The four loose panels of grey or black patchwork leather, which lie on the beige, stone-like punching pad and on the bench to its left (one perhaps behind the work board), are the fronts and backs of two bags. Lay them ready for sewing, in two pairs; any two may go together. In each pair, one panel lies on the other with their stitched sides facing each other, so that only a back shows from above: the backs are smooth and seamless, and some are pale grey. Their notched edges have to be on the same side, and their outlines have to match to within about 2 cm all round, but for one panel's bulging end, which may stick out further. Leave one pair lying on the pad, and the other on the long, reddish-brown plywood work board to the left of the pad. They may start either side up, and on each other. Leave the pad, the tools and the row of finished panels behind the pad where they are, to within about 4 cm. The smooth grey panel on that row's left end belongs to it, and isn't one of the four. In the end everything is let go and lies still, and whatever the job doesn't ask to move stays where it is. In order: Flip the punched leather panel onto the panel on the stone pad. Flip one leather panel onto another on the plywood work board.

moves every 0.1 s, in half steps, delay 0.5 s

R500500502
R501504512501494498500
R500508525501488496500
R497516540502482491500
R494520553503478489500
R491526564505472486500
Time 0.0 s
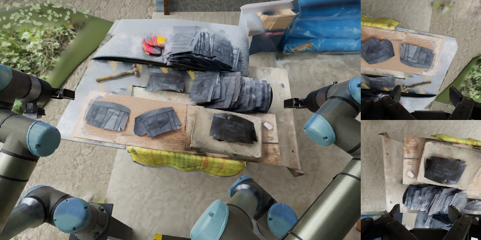C559 R614669371499588548400499499087 L392664373500587550400500499087

R484532576507466486500
R473540585506462484500
R461548594508458482500
R448556597509454479500
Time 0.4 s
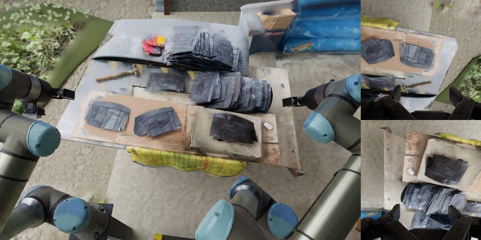C559 R614671376499587549400503492087 L392664373500587550400500499087

R432562601511450477500
R413568600513448476500
R396574596515448476500
R379582587517446477500
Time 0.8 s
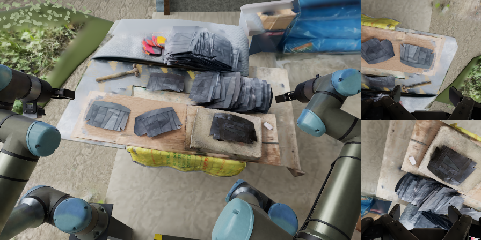C559 R611677390496585552405513471087 L392664373500587550400500499087

R364586577517446477500
R351590563519444477500
R337592548519444477500
R328594530521444476500
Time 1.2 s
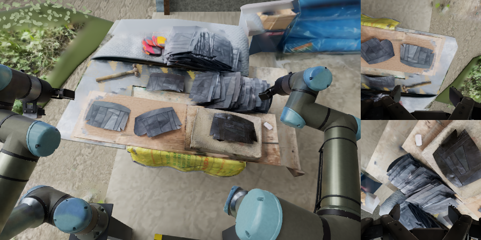C559 R598688409491582557422529445087 L392664373500587550400500499087

R321596511521446478500
R321594493523446478500
R323592474522448480500
R328588456522450482500
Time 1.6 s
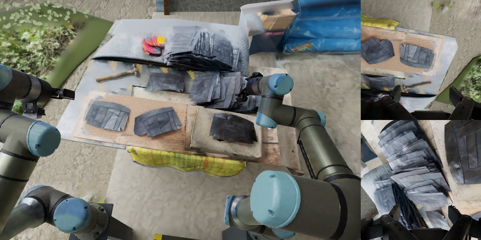C559 R573704422482577561450547427087 L392664373500587550400500499087

R337584441523452484500
R347580431523454484500
R359574421523458486500
R374568416522460488500
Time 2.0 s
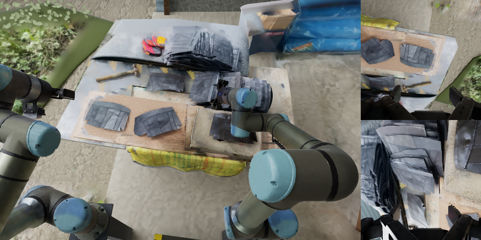C559 R541721424471571564485562423087 L392664373500587550400500499087

R390560414520464491500
R405552414518468491500
R418544419517472492500
R435536429513476493500
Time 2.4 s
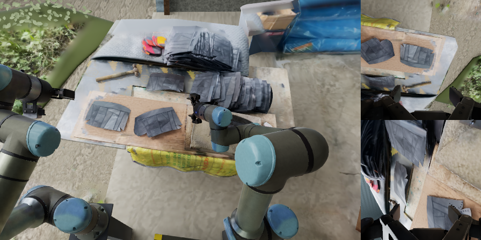C559 R511736413459565563514573434087 L392664373500587550400500499087

R449528443511482495500
R464522455508488498500
R479514472506492499500
R491506488
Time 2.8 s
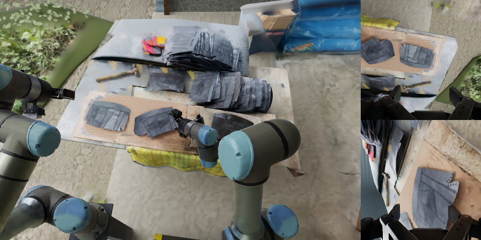C559 R491746398449560561532580449087 L392664373500587550400500499087

R497502497
hold
hold
hold
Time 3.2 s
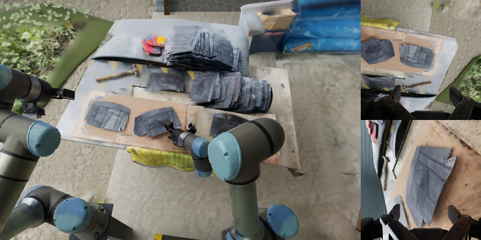C559 R483751388444557559539582458087 L392664373500587550400500499087

R494510499500500500460
R489516499500500500460
R487522499500500500460
R489522499500500500460
R489524499500500500476
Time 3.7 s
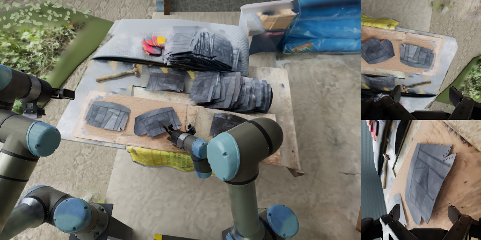C559 R482752387443557559540582459087 L392664373500587550400500499087

R489524499500500500483
R494526499500500500495
R496526501
R496520501
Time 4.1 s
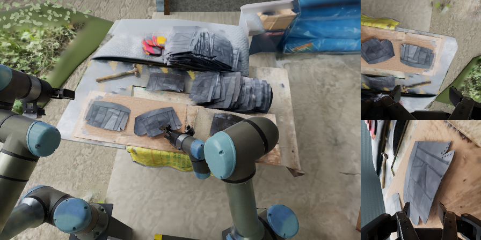C559 R481755387443557559540582459050 L392664373500587550400500499087

R495514503
R495510503
R493508506
R492506508
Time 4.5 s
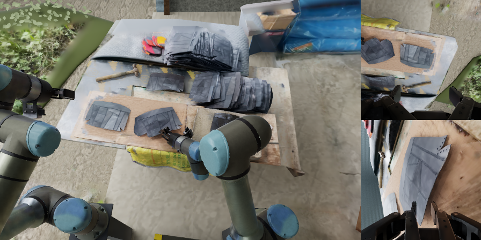C559 R479759387443557559540582459029 L392664373500587550400500499087

R490504509
R488502511
R485500514
R480500519
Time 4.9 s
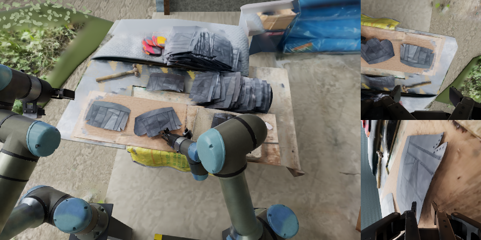C559 R479762387443557559540582459029 L392664373500587550400500499087

R477502522
R475502525
R485500516
R493500506498500500470
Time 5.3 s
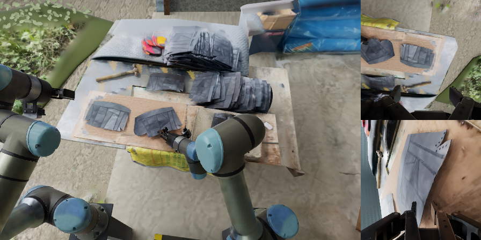C559 R477762389443557559540582459029 L392664373500587550400500499087

R500500498498500500470
R500500498500500500471
R500498500500500500485
R500498500500500500486
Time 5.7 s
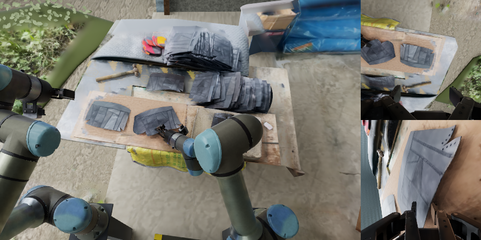C559 R473762393443557559540582459029 L392664373500587550400500499087

R500500500500500500486
hold
hold
hold
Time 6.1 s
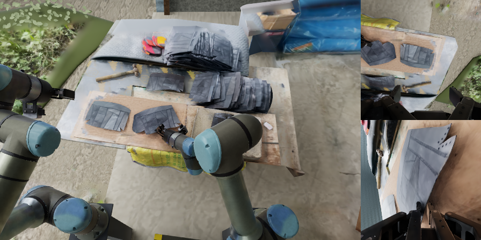C559 R473763394443557559540582459013 L392664373500587550400500499087

hold
R500496500
R500490500
R500478500500500502490
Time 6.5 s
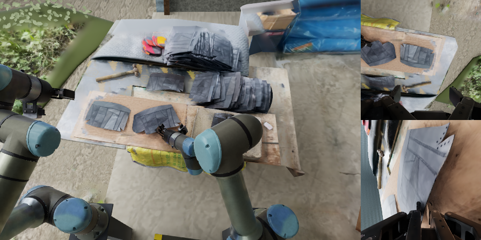C559 R473762394443557559540582459013 L392664373500587550400500499087

R500468500503500503490
R498462500505500505490
R500462502505500505488
R500462502506500507490
R500468500505500505490
R499468502505500505492
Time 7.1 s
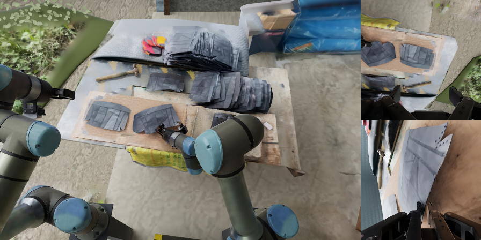C559 R473760393443557559540582459012 L392664373500587550400500499087

R500464502505500505492
R498460500506500507493
R500464500505500505493
R500466502505500505494
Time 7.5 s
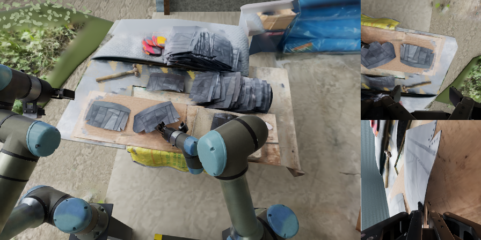C559 R473755393441554560537584461008 L392664373500587550400500499087

R500464500505500505495
R500462502506500507495
R500464502505500505496
R500464502505500505496
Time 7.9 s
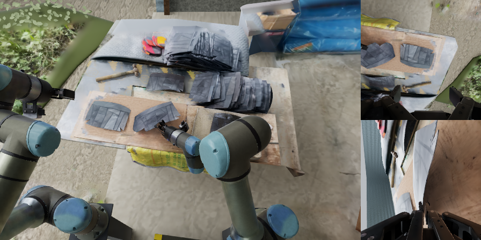C559 R473749393440550562535587464005 L392664373500587550400500499087

R500462502505502505496
R500460502506502507496
R500464500505500505496
R498464499505500505496
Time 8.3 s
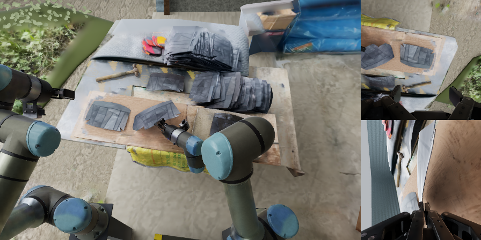C559 R472744393438547563533588466004 L392664373500587550400500499087

R498464500505500505496
R500462502506500507496
R500464500505500505496
R500464502505500505496
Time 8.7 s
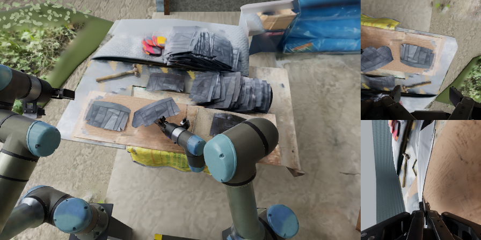C559 R473738394437543565530590469004 L392664373500587550400500499087

R500462502505500505496
R498460500506500507496
R500462502505500505496
R500476500533486473496
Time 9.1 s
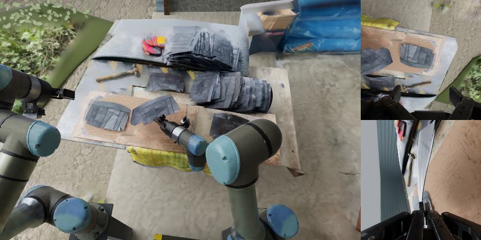C559 R472732394436540566527592471004 L392664373500587550400500499087

R500486500560470442496
R500494502579460421496
R500496500577458421496
R500494500577458421496
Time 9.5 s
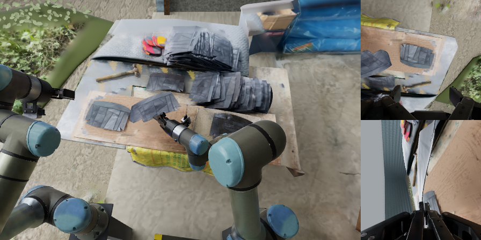C559 R472727394435536567525593474004 L392664373500587550400500499087

R500494500578458423496
R500494502578460423496
R500494502578460423496
R500498502577460421496
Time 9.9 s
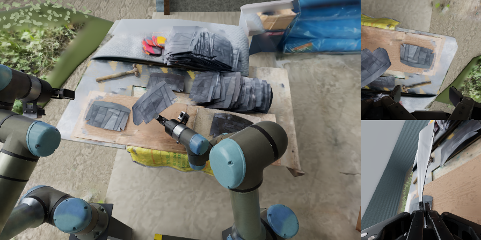C559 R472725394435535567557581514004 L392664373500587550400500499087

R500496500579460421496
R500494500579460421496
R498492500579460421496
R498496500577460421496
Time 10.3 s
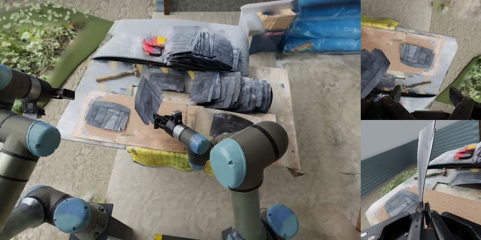C559 R472725394434535567575526560004 L392664373500587550400500499087

R498494500577458421496
R500494500550474451496
R500494500520488481496
R500492500
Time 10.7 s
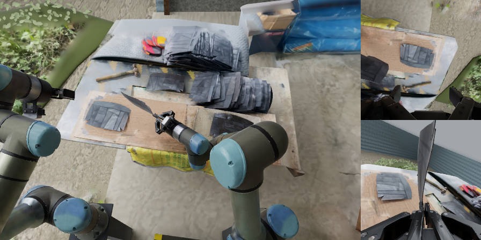C559 R473725394435535567553457573004 L392664373500587550400500499087

R500494500
R500494500
R500496500
R500496500
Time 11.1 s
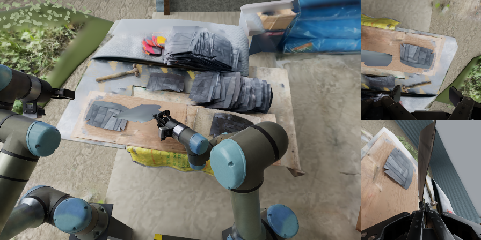C559 R472725394435535567511417554004 L392664373500587550400500499087

hold
hold
hold
hold
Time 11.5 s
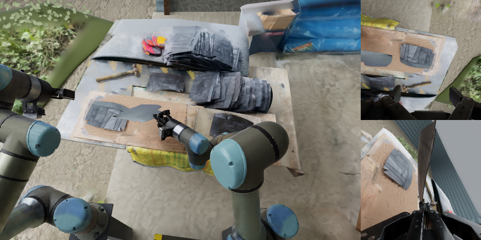C559 R472725394434535567512417555004 L392664373500587550400500499087

R507500502500504498496
R525502510501510496496
R554504520501520494496
R587504528500530492496
R618502535499542488496
R644502533501550485496
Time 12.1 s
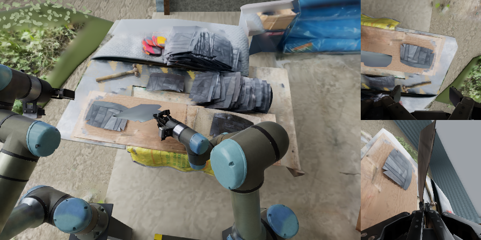C559 R473725394434534567512417554004 L392664373500587550400500499087

R665500525502556481496
R684498512502558481496
R695492499501560479496
R702488483503562479496
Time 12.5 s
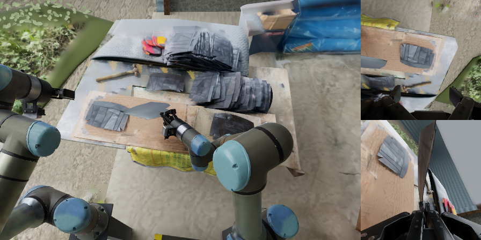C559 R484725398446537576516416552004 L392664373500587550400500499087

R701480465504562476496
R694476450505560478496
R681472439505556478496
R661472436503552481496
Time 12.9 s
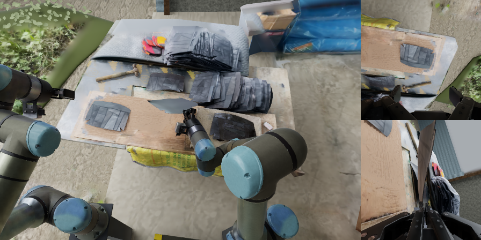C559 R514725401480541589523414545004 L392664373500587550400500499087

R638472433503544481496
R611472440502536485496
R583478451503526487496
R550486469502518493496
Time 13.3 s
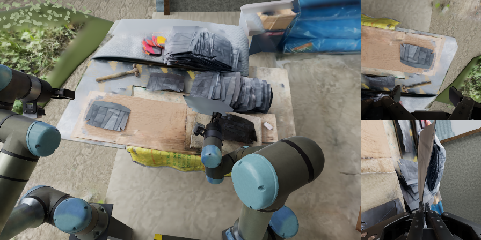C559 R551721395521538590526409533004 L392664373500587550400500499087

R521496486501508498496
R503500497
hold
hold
